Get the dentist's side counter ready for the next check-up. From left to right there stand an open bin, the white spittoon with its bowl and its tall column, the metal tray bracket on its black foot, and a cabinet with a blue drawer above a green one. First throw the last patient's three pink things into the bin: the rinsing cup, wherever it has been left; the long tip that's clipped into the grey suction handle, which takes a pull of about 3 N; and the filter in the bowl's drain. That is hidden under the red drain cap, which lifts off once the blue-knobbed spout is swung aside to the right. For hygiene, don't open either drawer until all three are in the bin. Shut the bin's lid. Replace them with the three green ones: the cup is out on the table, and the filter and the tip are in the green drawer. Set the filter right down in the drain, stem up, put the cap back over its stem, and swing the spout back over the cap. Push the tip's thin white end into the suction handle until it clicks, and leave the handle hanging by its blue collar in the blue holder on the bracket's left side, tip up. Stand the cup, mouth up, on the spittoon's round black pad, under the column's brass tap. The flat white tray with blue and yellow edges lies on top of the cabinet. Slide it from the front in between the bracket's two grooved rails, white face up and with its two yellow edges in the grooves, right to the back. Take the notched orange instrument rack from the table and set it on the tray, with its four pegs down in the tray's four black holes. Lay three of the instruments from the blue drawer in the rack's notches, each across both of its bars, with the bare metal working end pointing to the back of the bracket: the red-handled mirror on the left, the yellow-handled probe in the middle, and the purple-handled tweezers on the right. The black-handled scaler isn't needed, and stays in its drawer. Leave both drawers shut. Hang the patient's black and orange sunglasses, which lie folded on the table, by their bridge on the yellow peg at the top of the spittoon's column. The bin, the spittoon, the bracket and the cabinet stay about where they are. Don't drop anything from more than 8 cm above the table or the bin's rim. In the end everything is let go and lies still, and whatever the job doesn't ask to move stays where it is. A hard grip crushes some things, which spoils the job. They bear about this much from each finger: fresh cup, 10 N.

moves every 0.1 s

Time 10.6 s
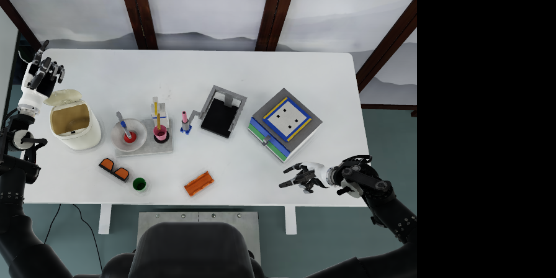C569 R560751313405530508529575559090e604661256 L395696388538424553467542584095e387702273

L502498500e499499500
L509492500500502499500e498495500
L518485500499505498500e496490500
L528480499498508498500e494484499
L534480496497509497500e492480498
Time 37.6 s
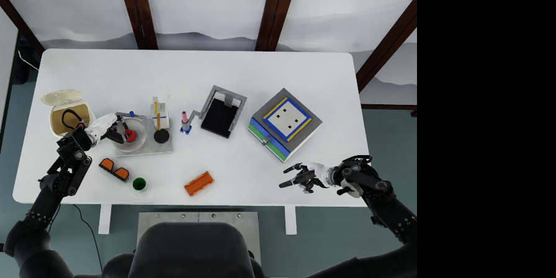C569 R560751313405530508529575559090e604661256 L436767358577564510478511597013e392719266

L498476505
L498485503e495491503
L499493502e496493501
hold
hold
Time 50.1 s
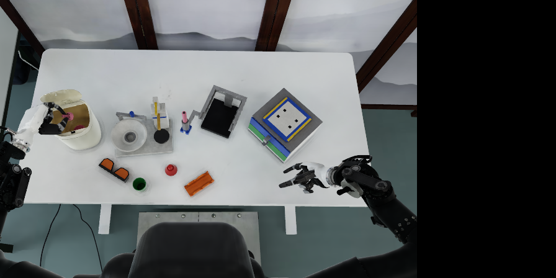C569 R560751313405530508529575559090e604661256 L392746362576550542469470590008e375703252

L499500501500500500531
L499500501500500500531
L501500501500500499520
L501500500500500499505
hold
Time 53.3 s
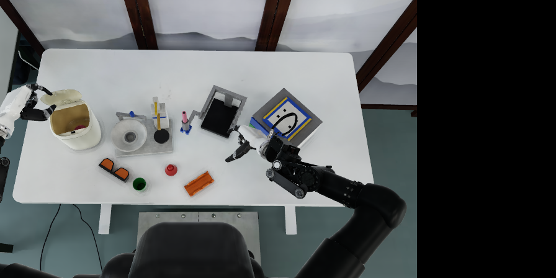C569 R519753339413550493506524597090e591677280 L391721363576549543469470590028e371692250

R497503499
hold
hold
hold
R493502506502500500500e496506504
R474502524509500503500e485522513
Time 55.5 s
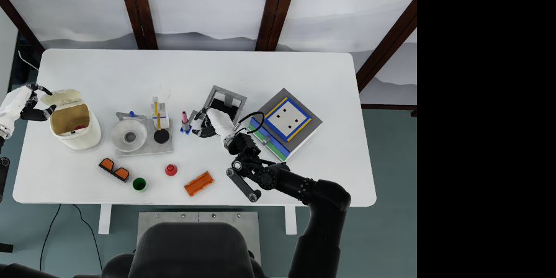C569 R493754359407534513514499599034e574701288 L391721363576549543469470590029e371692250

R493500502500500500518
R493500502500500500510
R493500501
R494499501
R494499501
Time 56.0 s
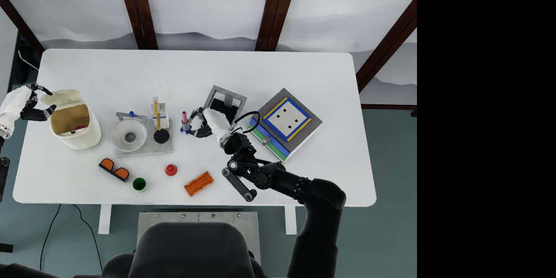C569 R490754359407534513514500599043e571702289 L391721363576549543469470590029e371692250

R495499502
R495500501
R496500501
R496499501
R498499501
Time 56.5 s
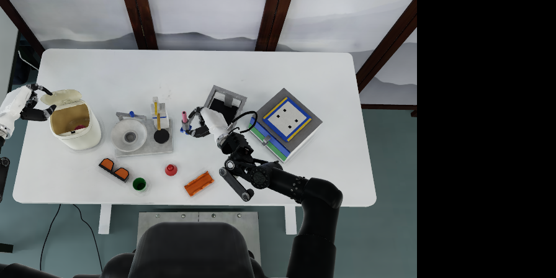C569 R488754359407534513514500599043e570702289 L391721363576549543469470590029e371692250

R498499501
R497500502
R496500501
R496499501
R497499501
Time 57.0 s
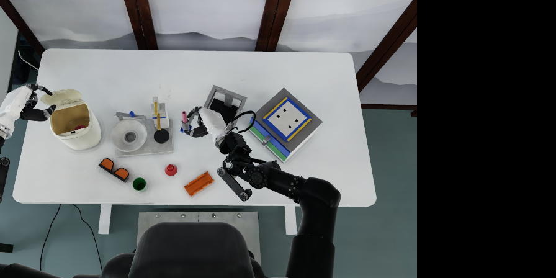C569 R487755360407534513514499599043e569702290 L391721363576549543469470590029e371692250

R497499501
R496499501
R497499501
R498499501
R498500501
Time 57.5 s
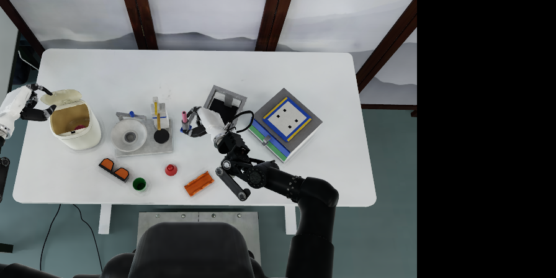C569 R486755360407534513514500599043e568702290 L391721363576549543469470590029e371692250

R499499501500500500460
R499499501500500500460
R500499501500500500480
R500499501500500500483
R500499501500500500483
R500499501500500500483
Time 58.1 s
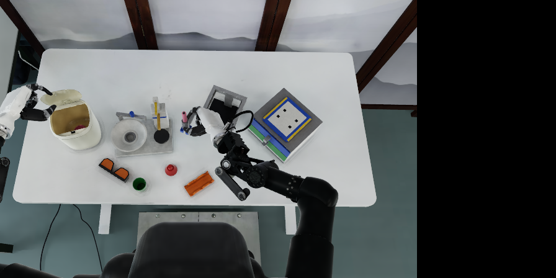C569 R486755360407534513514500599021e568702290 L391721363576549543469470590029e372692251

hold
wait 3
L528506503499505499500e503506508
L581514507497515498500e511516525
L598513506497519498500e515518531
L557504502499511498500e510510518
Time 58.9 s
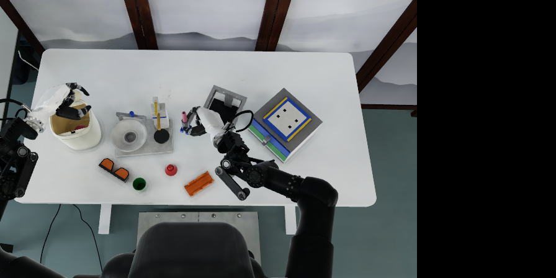C569 R486755360407534513514500599021e567702290 L417725365583549527484474595029e375696258

L514500501
hold
hold
hold
L509503502499502500500e503502506
L531509505495507500500e511505519
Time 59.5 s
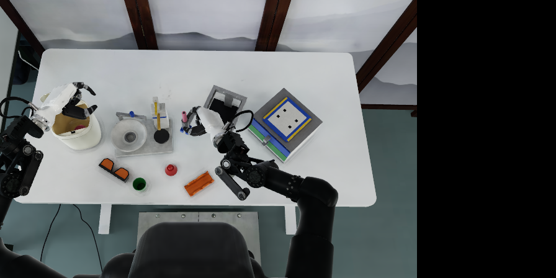C569 R486754360407534513514500599021e567702290 L422726365584549524487476596029e378697262

L562515507492513501500e523507536
L589516505491519503500e535505548
L603514499490524508500e546497554
L603509492492525513500e553488553
L590503488495523516500e554481544
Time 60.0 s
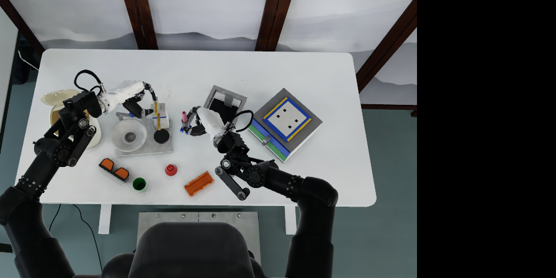C569 R486754360407534513514500599021e567702290 L466733364577562485525493597029e396696283

L567501487498518516500e546480532
L540499491500511511500e530486518
L516500496500504505500e513494507
L502501500
hold
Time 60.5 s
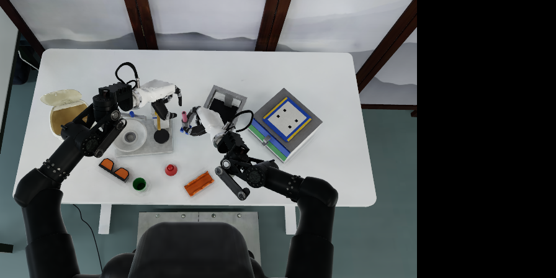C569 R486754360407534513514500599021e567702290 L480733361566571475538498593029e407691291

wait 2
L507508497
L514515495
L514515493
L509511495
L504506498
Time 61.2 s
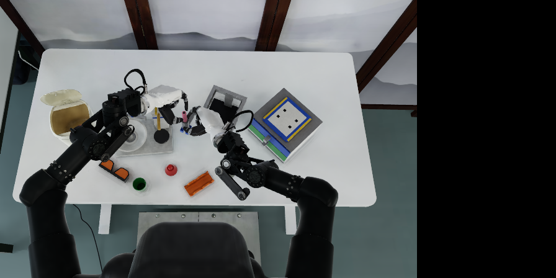C569 R486754360407534513514500599021e567702290 L485738360566571475538498593029e409694291

L502503499
L501501500500501500468
L500501500500501500468
L500501500500500500492
L500500500500500500492
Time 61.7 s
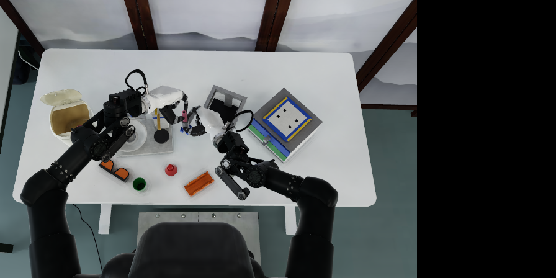C569 R486754360407534513514500599021e567702290 L485738359566571474538498592012e409694291

L500500500500500500492
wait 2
L500491500
L500482500
L500475500
R501502499 L501475500
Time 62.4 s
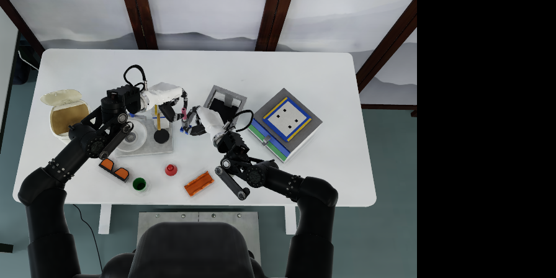C569 R485754360407534513514499599021e567702290 L485732359565571474538499592012e409692291

R500502499 L500485500
L500494501
hold
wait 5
R500500500500500500532
R500500500500500500532
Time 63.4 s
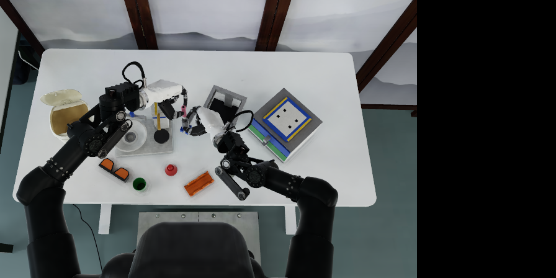C569 R486754360407534513514500599032e567702290 L485730359566571474538498592012e409690292

R500500500500500500522
R499500499500500500506
hold
hold
hold
R505499499
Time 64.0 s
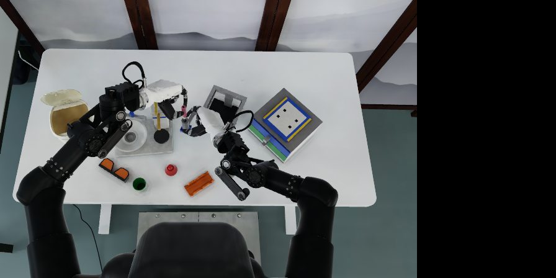C569 R486754360407534513514500599043e568702290 L485730359566571474538498592012e409690292

R510499498
R515499499
R513499500
R512499500
R511499499
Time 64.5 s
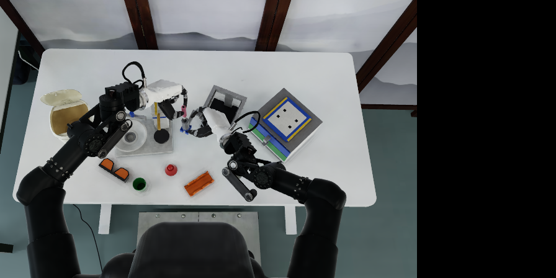C569 R491754359407534513514499599043e572701289 L485730359566571474538498592012e409690292

R510499499
R509500500
R509500500
R508499499
R506499500
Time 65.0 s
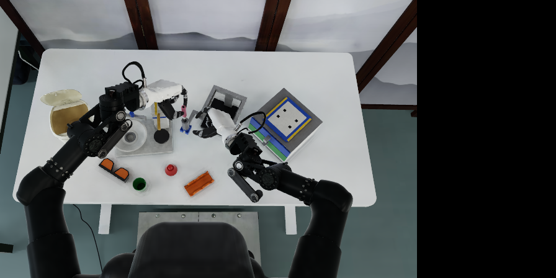C569 R494753358407534513514499599044e575700288 L485730359566571474538498592012e409690292

R503496500
R502492500
R501486501500500500475
R501483502501500500475
R501488502501500500489
